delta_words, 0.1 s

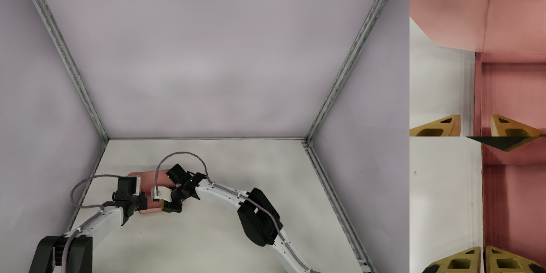R -167 821 395, -65 75 -9, -11 2 99, 1. L -272 797 419, -7 81 59, 99 -1 12, 20. Camera 861, 0 71 70, 100 -1 0

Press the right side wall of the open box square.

R right 0 close 1 L up 2 away 2 tipaway 1 open 1
